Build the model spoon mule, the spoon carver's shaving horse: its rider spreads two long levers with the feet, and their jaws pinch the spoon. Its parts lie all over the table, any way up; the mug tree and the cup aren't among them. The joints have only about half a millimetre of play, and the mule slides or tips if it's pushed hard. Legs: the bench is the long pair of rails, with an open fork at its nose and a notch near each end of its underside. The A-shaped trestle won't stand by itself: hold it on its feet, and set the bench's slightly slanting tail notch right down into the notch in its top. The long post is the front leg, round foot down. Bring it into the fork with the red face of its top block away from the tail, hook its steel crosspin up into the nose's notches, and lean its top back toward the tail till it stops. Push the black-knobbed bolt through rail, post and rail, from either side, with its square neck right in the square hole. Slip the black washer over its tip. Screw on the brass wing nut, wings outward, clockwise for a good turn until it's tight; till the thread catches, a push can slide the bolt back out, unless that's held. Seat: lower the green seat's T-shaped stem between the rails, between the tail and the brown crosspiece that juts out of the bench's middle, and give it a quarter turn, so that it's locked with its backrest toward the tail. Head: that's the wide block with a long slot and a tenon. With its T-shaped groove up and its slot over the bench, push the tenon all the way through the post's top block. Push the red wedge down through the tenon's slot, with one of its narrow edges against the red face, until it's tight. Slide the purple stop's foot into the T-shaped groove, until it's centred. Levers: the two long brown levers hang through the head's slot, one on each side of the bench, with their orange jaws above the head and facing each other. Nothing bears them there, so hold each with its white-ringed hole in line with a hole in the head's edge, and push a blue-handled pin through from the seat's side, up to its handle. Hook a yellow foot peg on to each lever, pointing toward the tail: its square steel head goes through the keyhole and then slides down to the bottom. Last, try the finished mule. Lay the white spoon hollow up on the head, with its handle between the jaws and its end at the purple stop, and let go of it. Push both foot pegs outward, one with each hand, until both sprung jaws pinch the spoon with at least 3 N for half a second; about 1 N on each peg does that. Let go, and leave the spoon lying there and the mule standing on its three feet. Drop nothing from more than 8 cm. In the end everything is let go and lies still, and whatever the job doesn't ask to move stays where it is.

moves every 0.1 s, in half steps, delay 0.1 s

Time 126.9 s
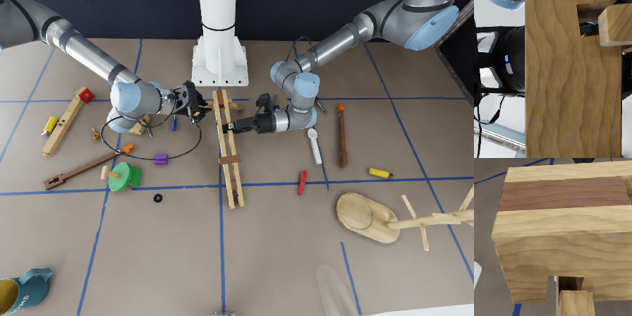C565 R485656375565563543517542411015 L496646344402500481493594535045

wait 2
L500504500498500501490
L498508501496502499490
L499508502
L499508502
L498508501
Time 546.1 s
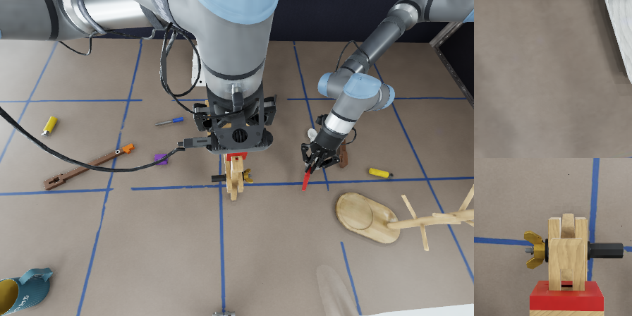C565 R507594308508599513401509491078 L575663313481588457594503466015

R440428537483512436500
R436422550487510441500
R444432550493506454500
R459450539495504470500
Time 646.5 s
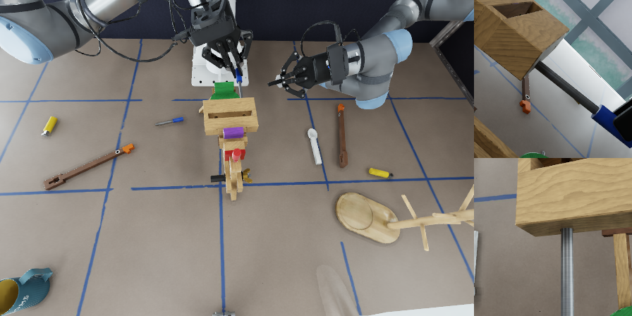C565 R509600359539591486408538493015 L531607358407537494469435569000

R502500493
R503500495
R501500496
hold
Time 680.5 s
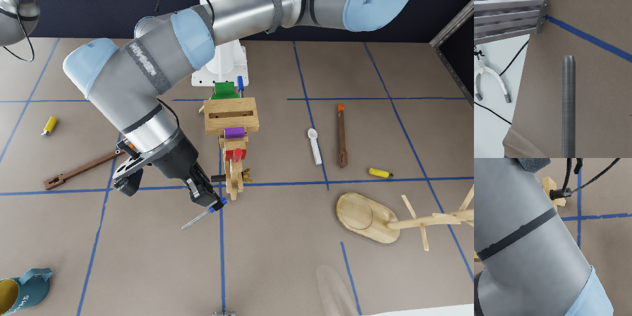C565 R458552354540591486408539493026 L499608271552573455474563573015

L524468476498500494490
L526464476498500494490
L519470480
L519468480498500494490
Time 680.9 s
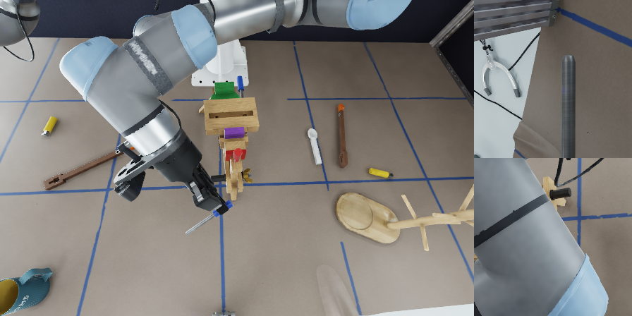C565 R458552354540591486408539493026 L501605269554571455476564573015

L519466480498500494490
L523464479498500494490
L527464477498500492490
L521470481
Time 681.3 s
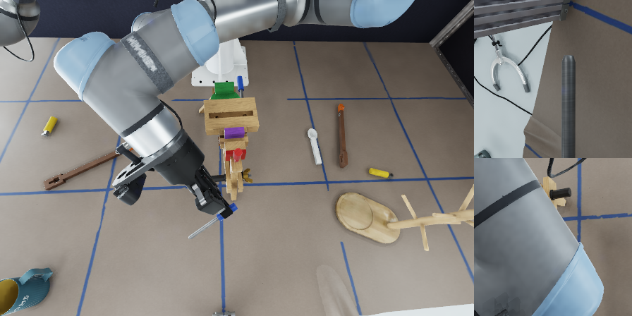C565 R458552354540591486408539493026 L504601266555570454477565572015

L522468483
L520466482501502496490
L521462481501502496490
L523460481500502494490
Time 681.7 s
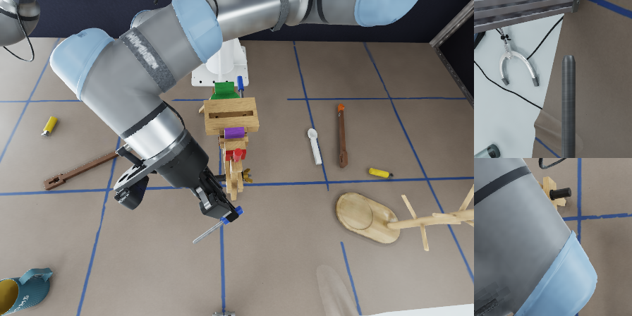C565 R458552354540591486408539493026 L506598265557569454478566572015

L518468484
L518466484
L518464484
L520460484501500496490
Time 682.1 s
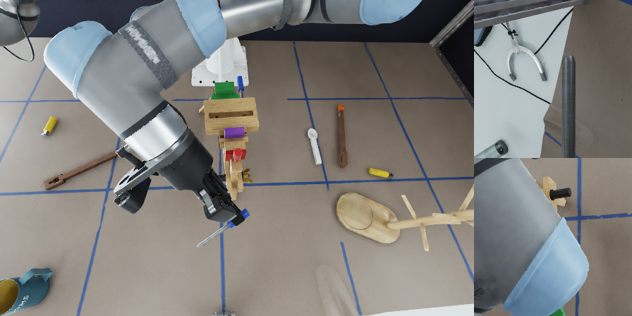C565 R458552354540591486408539493026 L509594263558567454480566572015

L522458483
L519464486
L517464487501502496490
L517462489
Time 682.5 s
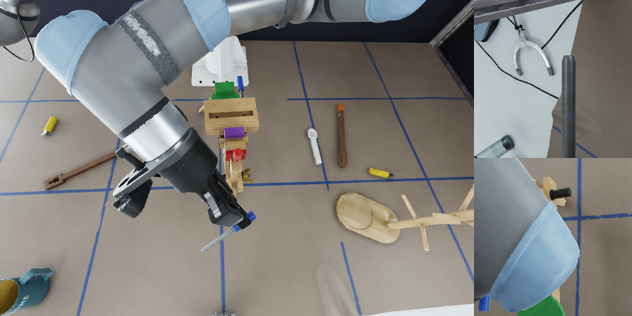C565 R458552354540591486408539493026 L511590261559567454481566573015

L517458489
L519454488
L516464489
L516464491502502499490
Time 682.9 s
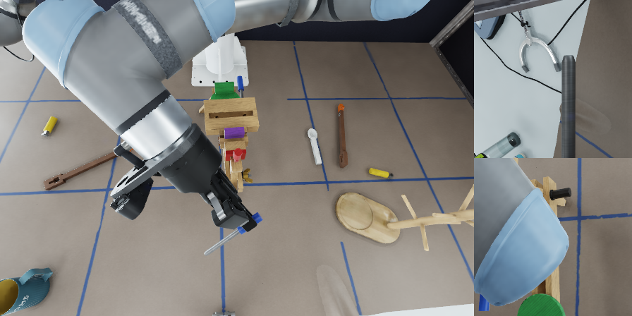C565 R458552354540591486408539493026 L513585259559566454483566573015

L514462492
L515458494
L515454494502504501490
L511462495
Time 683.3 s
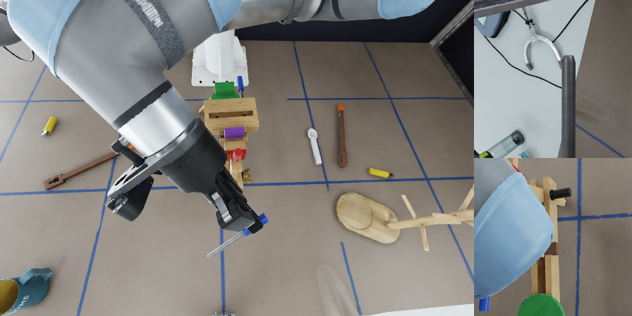C565 R458552354540591486408539493026 L515580259559566454483566573015

L510462497501502504490
L508462500500502506490
L509460502500502508490
L507458502500502508490
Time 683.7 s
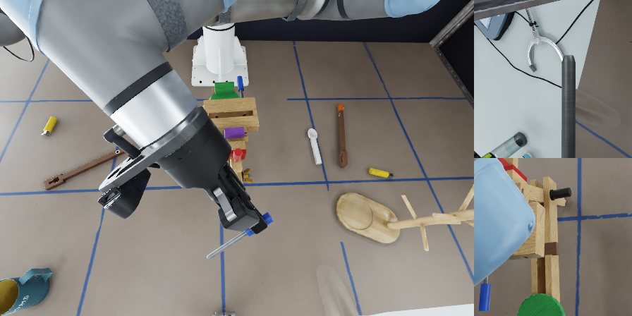C565 R458552354540591486408539493026 L515575258557568453483565574015

L507466502500502506490
L502468506501500510490
L497468511500500513490
L492466515499500517490
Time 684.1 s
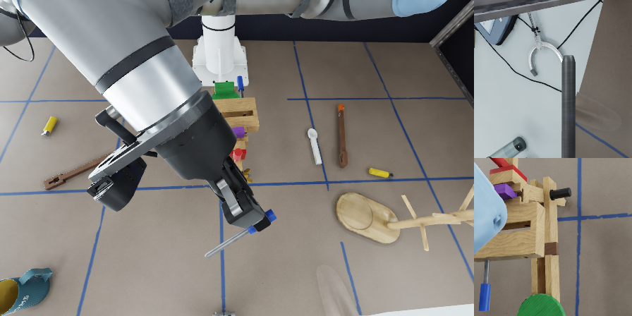C565 R458552354540591486408539493026 L515570259554570453481565574015

L491464517499500519490
L493472512498500515490
L488476516499498517490
L485480521497498520490
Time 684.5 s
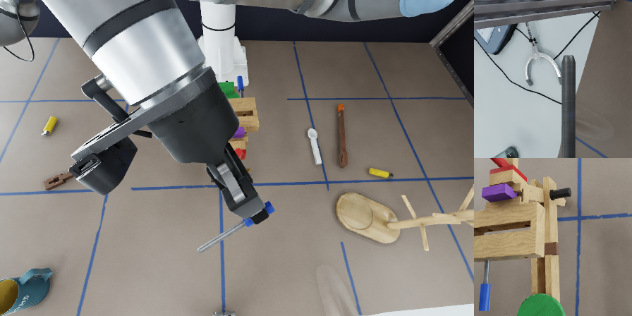C565 R458552354540591486408539493026 L513566261549573453477563574015

L480480525498496521490
L477480528499496523490
L483484522499496519490
L482486524499496519490
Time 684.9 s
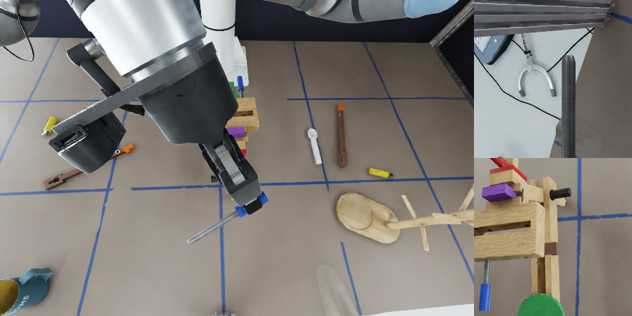C565 R458552354540591486408539493026 L511563263543577453470562573015

L483486526499496519490
L485490521498498515490
L485492525499498517490
L483494528499496517490
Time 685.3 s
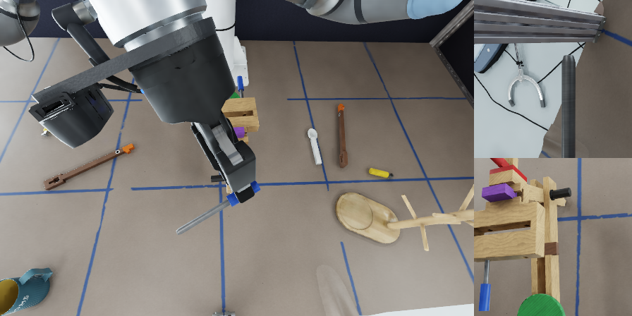C565 R458552354540591486408539493026 L508562266538580453465559572015

L481494533499496519490
L479494535500494521490
L484496530501496516490
L482498532501494516490
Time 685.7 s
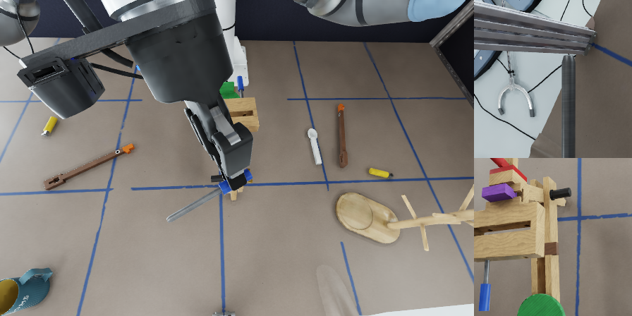C565 R458552354540591486408539493026 L505560270532582453459557571015

L483502534503494516490
L482504537503494518490
L479506542503494518490
L483508534503494516490
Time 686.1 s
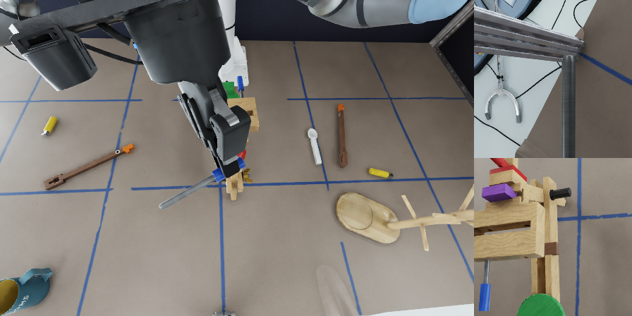C565 R458552354540591486408539493026 L503560274527585454453553571015

L482510537503494516490
L482512537503494516490
L481512541505492515490
L480514544505492515490
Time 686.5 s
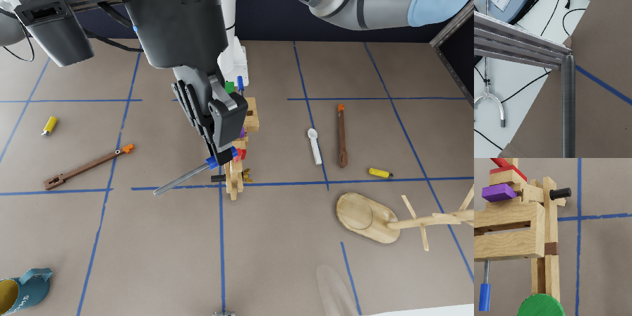C565 R458552354540591486408539493026 L501560278522587455448549570015

L484512536504494513490
L484514536504494513490
L484514538504492513490
L483516541504492513490
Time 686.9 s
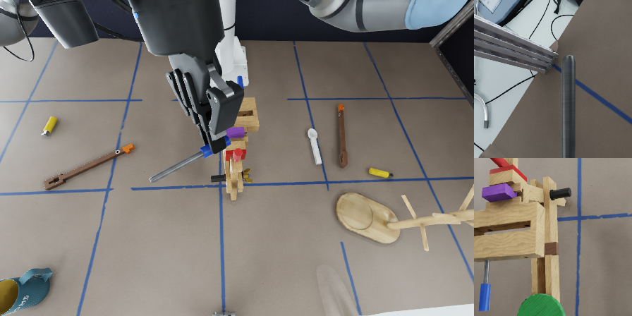C565 R458552354540591486408539493026 L498561283518589457443545569015

L482518545506490515490
L486516536505492511490
L486516538505492511490
L486518538505492511490
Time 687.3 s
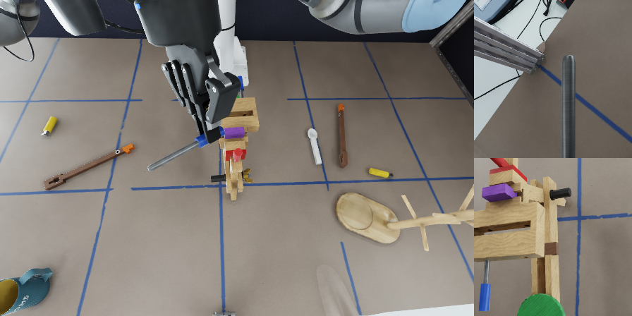C565 R458552354540591486408539493026 L496562287514590460438540567015

L485518542506492513490
L484520544506492513490
L488518537505494511490
L488518537505492511490
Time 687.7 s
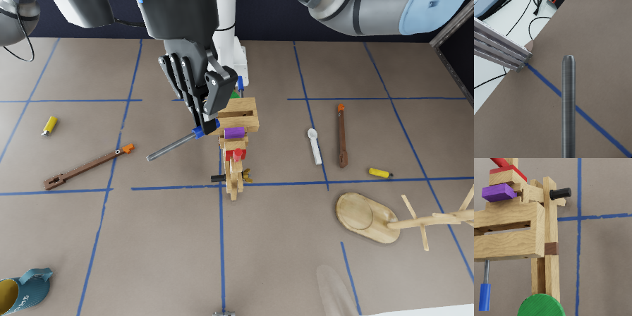C565 R458552354540591486408539493026 L494563292511592462434535566015

L489518539507492510490
L487520541507490510490
L486522544507490510490
L490518536507492508490
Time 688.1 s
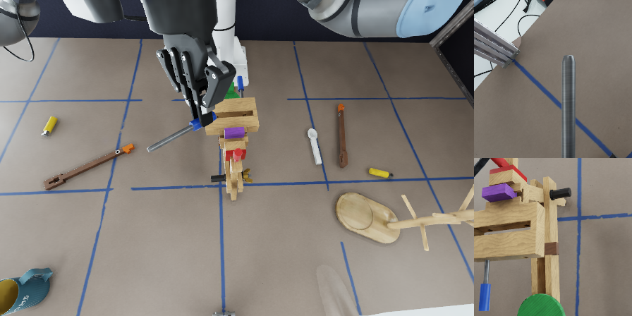C565 R458552354540591486408539493026 L493565296508593464430531564015

L490520536507492508490
L491520538507492508490
L489522541507490510490
L488522545507490510490
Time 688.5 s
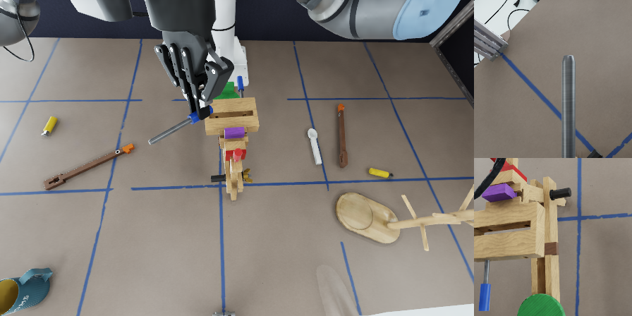C565 R458552354540591486408539493026 L491567300506594467426526562015

L490518536507492508490
L491518538507490508490
L491518540509490508490
L490520543509490508490
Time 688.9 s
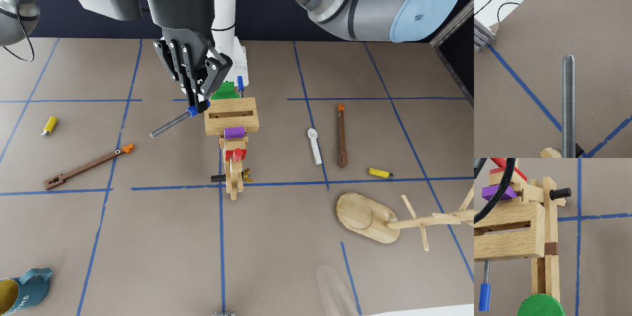C565 R458552354540591486408539493026 L490568305503595470423522560015

L488522545509490510490
L491518538506492507490
L491518538507492508490
L491518540509490508490
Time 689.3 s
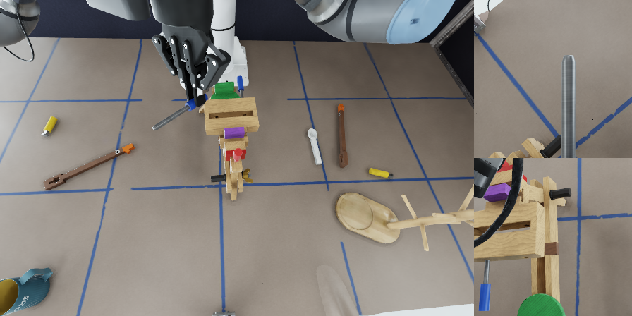C565 R458552354540591486408539493026 L489570310501596473420517557015

L492518544509490508490
L491520547509488508490
L492516538508490506490
L493518540508490506490
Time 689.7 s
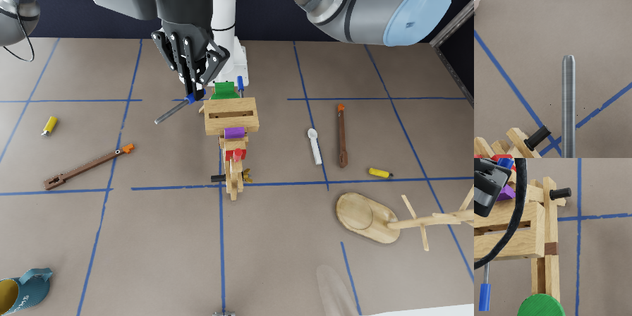C565 R458552354540591486408539493026 L487572314498597476417512554015

L493518540508490506490
L495516533506492507490
L494516535508492506490
L494516537508492506490
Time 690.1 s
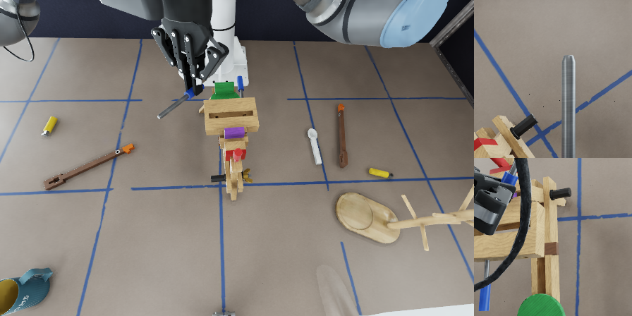C565 R458552354540591486408539493026 L486573319497598478414508551015

L494518542508490506490
L493520546510488505490
L495518539508490506490
L493518540508490506490
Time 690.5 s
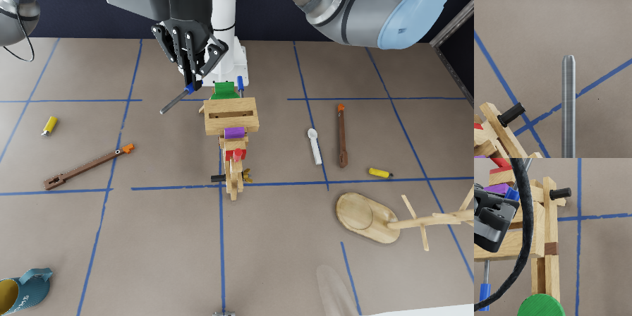C565 R458552354540591486408539493026 L485574323495598481412505548015

L494518542508490506490
L494518543510490505490
L493520548510488505490
L495518539509490503490
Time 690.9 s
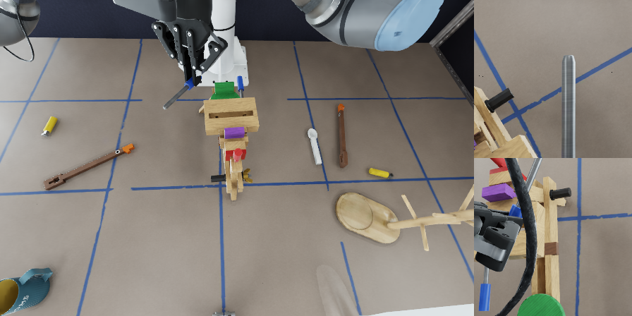C565 R458552354540591486408539493026 L484576328493599484410501544015

L495518539509490503490
L496518541509490503490
L496520543509488503490
L495520547509488503490
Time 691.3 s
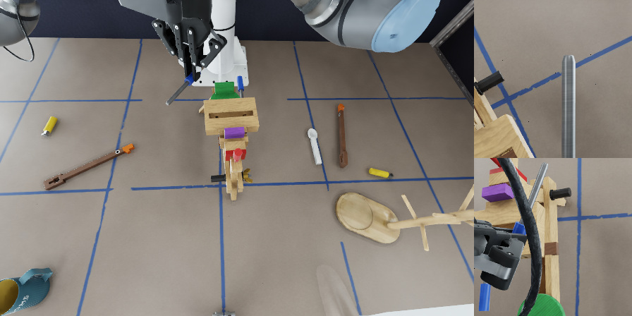C565 R458552354540591486408539493026 L484578332492599488408497540015

L497518538507490504490
L497518538509490503490
L497520540509488503490
L498522542511488503490
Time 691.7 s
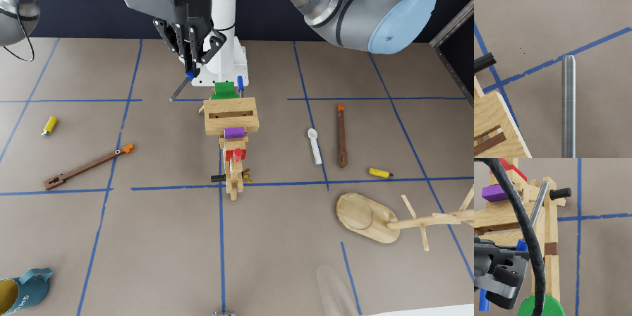C565 R458552354540591486408539493026 L483579336491599490407495536015

L499522546511486501490
L500524548511486501490
L498524549511484501490
L499520540509488502490
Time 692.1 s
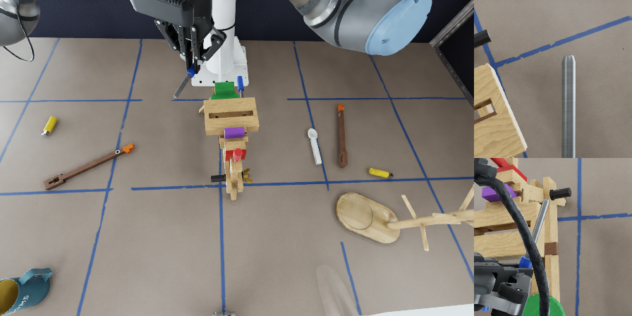C565 R458552354540591486408539493026 L483581342490599494405492530015

L499520540509488502490
L501522539509488502490
L502524543511486501490
L501526546510484499490
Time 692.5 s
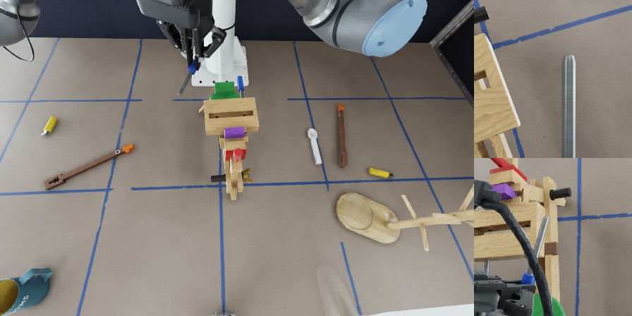C565 R458552354540591486408539493026 L482583347490599497403491524015

L502526548512484498490
L502526548512484498490
L503522539510488499490
L503522539510486499490
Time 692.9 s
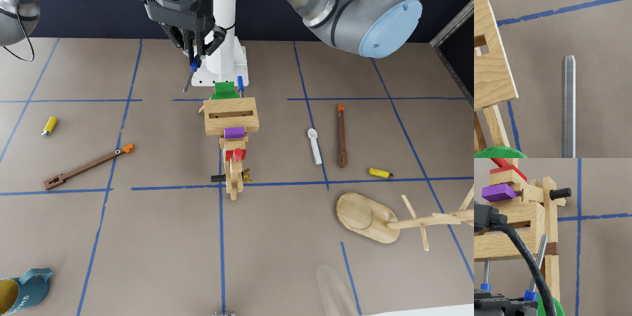C565 R458552354540591486408539493026 L482586352490599501402490517015

L503524539510486499490
L504526543510484497490
L504528543510484497490
L505522536508488498490
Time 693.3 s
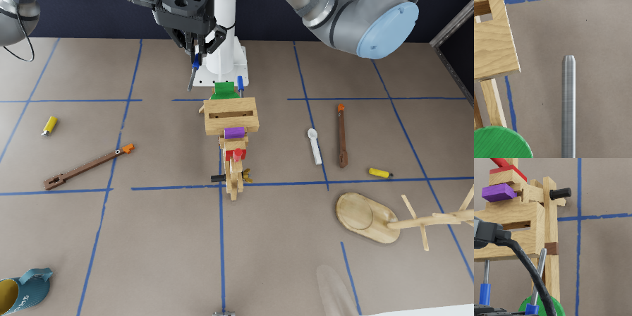C565 R458552354540591486408539493026 L483588356490599505401490511015

L510524528507488496490
L515526523507488494490
L518528520505486494490
L520530517505486494490
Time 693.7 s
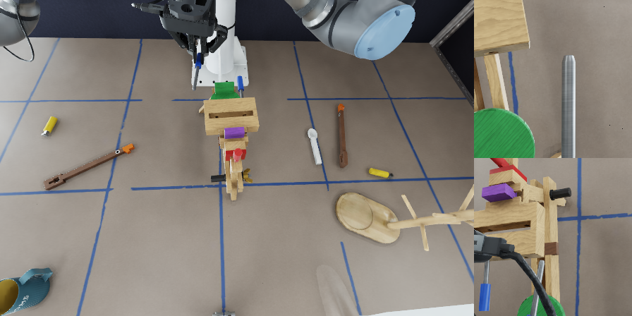C565 R458552354540591486408539493026 L483591360491599507401491505015

L519528515505486494490
L519526513505488494490
L516524512505488494490
L515522510503490495490
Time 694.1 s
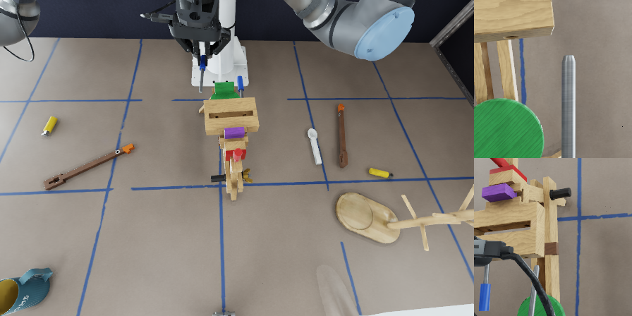C565 R458552354540591486408539493026 L485594361493599508400493499015

L513522509503492495490
L513520509503492495490
L512518507503494495490
L512516507503494495490
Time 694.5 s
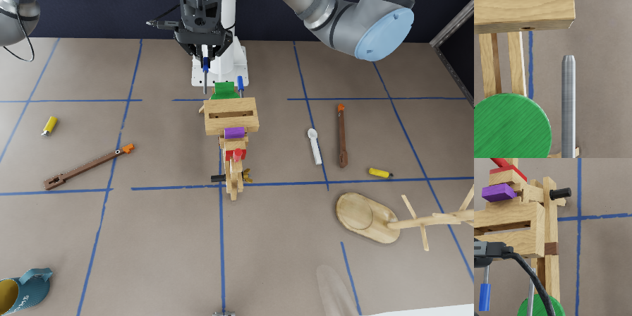C565 R458552354540591486408539493026 L487596362494599509400495495015

L512514505501494496490
L511514503501496496490
L511514503
L509512502501496498490
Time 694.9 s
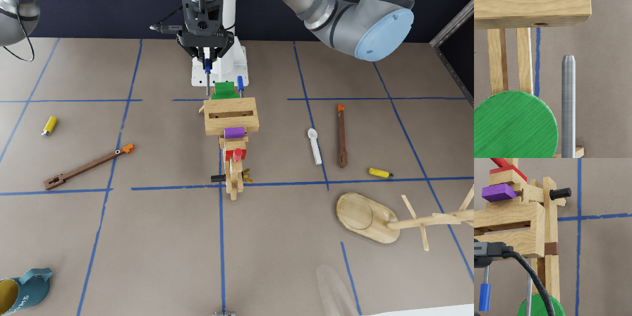C565 R458552354540591486408539493026 L488597362496599510400497493015

L509512502
L509510502
L509510502501498498490
L507508502
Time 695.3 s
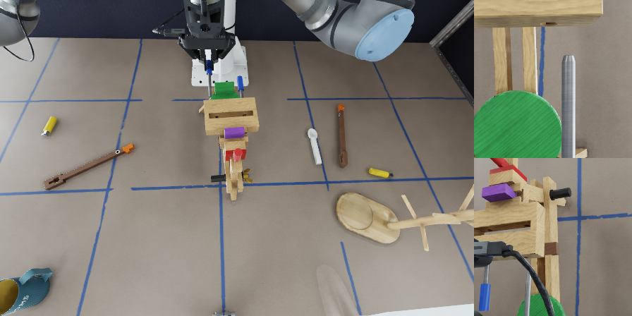C565 R458552354540591486408539493026 L489598362496599510400497491015

L506508500499498498490
L508508500
L508510500499496496490
L509510502
